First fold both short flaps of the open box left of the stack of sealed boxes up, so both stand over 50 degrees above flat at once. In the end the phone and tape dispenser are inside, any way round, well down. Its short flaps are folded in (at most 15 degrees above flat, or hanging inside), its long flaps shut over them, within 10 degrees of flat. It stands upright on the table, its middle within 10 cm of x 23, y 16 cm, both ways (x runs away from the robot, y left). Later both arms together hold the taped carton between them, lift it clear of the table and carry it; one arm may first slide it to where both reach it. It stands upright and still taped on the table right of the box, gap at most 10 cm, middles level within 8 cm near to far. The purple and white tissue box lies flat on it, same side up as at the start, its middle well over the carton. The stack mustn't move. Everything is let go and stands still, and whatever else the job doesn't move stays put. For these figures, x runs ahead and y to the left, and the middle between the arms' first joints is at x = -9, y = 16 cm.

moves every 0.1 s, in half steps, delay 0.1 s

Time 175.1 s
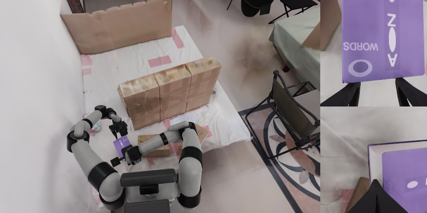C558 R444766333471593521456468584000e531700343 L429765362505587451417476450045e408675319

R502398552519498508500 L532432473493496493500
R520412550519494508500e543384492 L549446468493494493500e512450481
R552434551519482508500e586346461 L578466460493484493500e517452483
R577448561524472506500 L602478463495476494500
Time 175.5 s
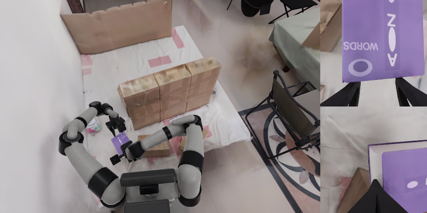C558 R449754332469593517448468579000e538685341 L431754359508586450421475444045e407666314

R601464561520470504500 L626486461497474488500
R602464555520468506500 L628490455495472490500
R602468547518468506500 L633492451493472489500
R599468539516466505500 L633492447493472487500
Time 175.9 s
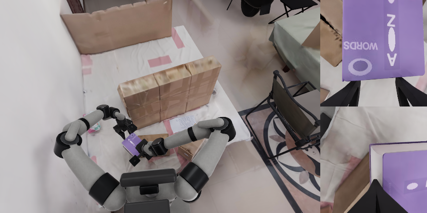C558 R474753332466594507428469562000e563660319 L449752354521586454440475424045e410657309

R595470538513466507500e561456369 L637490449495474488500
R591474534511468509500e542472389 L637488451495474490500
R583472537511480509500 L641486468495486490500
R576474533507490509500 L645486476493500489500
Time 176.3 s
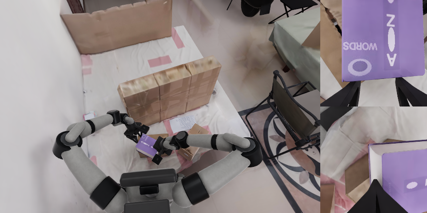C558 R497752335464593501416468544000e575654296 L467752350532587462460476412045e414654309

R573476536507496509500 L648486487495506488500
R573478538505496510500 L651488489493508487500
R569478540505496510500 L649488491491506487500
R567478544505498512500 L649486491493506487500
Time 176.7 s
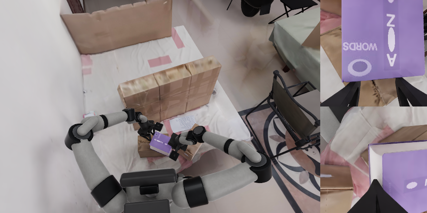C558 R518752340465594499414469540000e579655286 L488752355533587463462476411045e423655317

R561476543505498514500e515514491 L647484491493506487500
R559476543505496514500e512514499 L650484489493506487500
R557480541503498514500 L650486485493506487500
R555482541503496516500 L650486481493508489500
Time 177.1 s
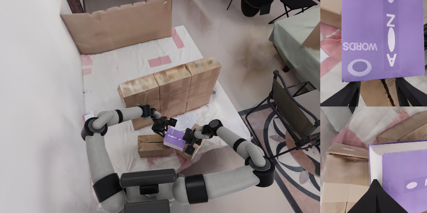C558 R538752347465594499413469538000e581657285 L507751361534587465465477409045e435659326

R552480545505496516500 L650484483491508489500e575540539
R550480546505496514500 L648484481491506487500e576544533
R531488541505494516500 L633490473491508487500
R517492540505494516500 L621494470491508489500
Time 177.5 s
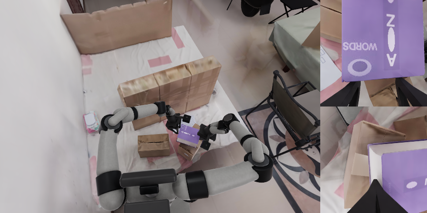C558 R557752353465594499412468536000e581659289 L526752366536587466468477408045e447666331

R487504531505496516500 L593504464491510489500
R464512523505496516500 L572512456491510487500
R448508520504496518500 L556510455491510487500
R446498523505498516500 L554502456493510487500
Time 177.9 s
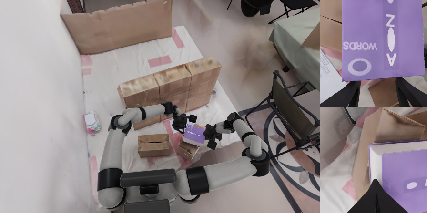C558 R563757354465594497412468535000e582661294 L532757366536587465469476408045e453670333

R446492525507498517500 L554494460493510487500
R446492525507498517500 L554494458493510487500
R456492518505498514500 L541496465495510490500
R465492513503500512500 L530496472497508494500
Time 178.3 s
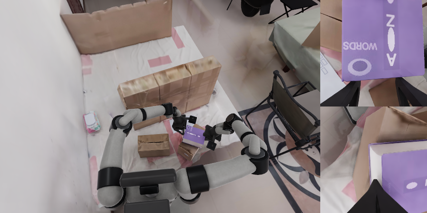C558 R563759354465594497412469535000e582662295 L532759366536587465469476408045e453672334

R477494510501500508500 L520498482496504496500
R488498505502502504500 L509500489498502498500
R498500502500502502500 L500502496498500500500
R508504497 L492504503500498500500
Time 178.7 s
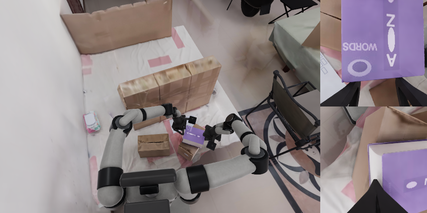C558 R563760354465594497412468535000e582662295 L531759366535587465469476408045e453672334

R525500494 L479498508
R535494489 L469492511
R533462491 L469458507
R521430492 L478426502
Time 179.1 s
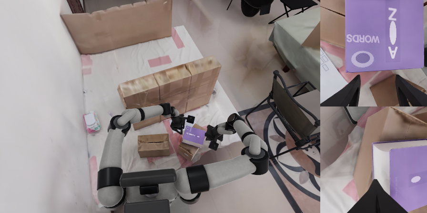C558 R566757352463593496412467535000e582661293 L527757368536587466469476408045e451669333

R516404503 L490402501
R518400504502504496500 L492396503
R530432505502504496530e504490474 L478430500500500502515
R538462507502502498530e507500491 L468460497500500502515
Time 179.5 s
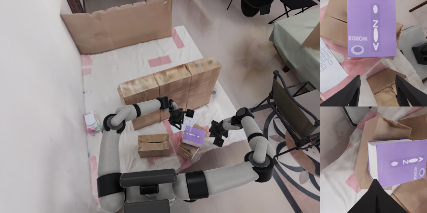C558 R568737354463593499412466534007e581657288 L525739369536587467468478408051e447660329

R542488498496504498540 L465476491496500502523e465488491
R543494490494504497535 L463476491496500500516e463488489
R540482501498502498540 L464472495500500498524
R536480505500502500539 L464472493500500500517
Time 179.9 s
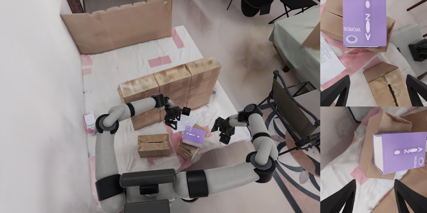C558 R576733354465594498412468535065e582657288 L519734367536587466469477408081e442656327

R522492502500502502524 L479482492498500502509
R506502499498502502509 L490494495
R502506498 L497500494
R502504500 L497502494
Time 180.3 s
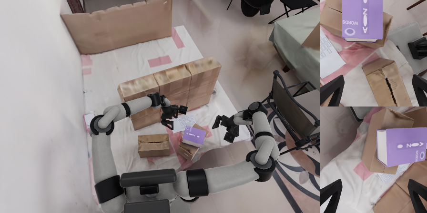C558 R579731354464593499412467535088e582657288 L516732367536587466469477408089e439654325

R500506498 L499502494
R502506498 L499502494
R502504498 L498500496
hold
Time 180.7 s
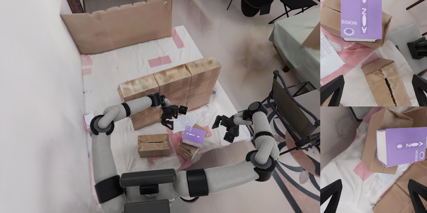C558 R579732354464593499413467536088e582657289 L516732367535587466469476408089e439654325

hold
hold
hold
hold
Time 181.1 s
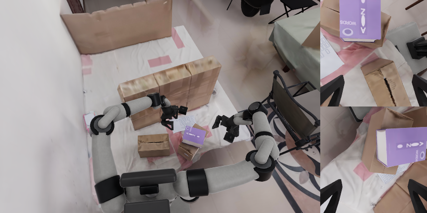C558 R579732354464593498413467536088e582658289 L516732367535587465469476408089e439654325

hold
hold
hold
hold
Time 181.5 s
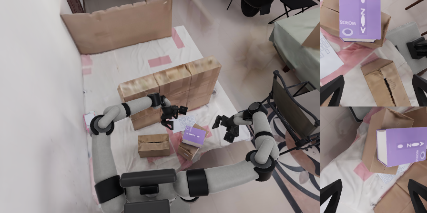C558 R579732354464593498413467536088e582658289 L516732367535587465469476408089e439654325

hold
hold
hold
hold
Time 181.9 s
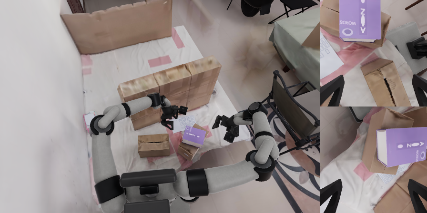C558 R579732354464593498413467536088e582658289 L516732367535587465469476408089e439654325

hold
hold
hold
hold
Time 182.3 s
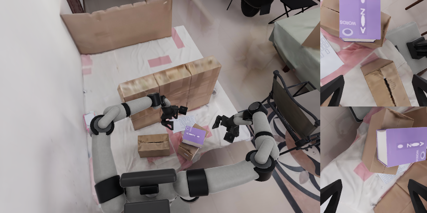C558 R579732354464593498413467536088e582658289 L516732367535587465469476408089e439654325

done
